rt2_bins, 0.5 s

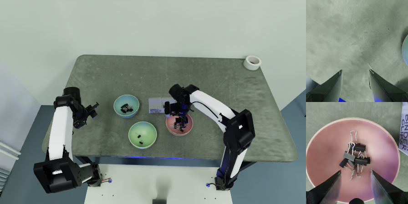R 297 -107 100, 3 0 -100, 100 -1 3, 37. L 238 345 163, 24 0 -97, 65 -74 16, 35. Camera -162 34 922, 56 0 -83, 2 -100 1

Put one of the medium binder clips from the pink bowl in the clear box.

0 124 127 128 127 127 126 145 128 128 128 128 128 128 156
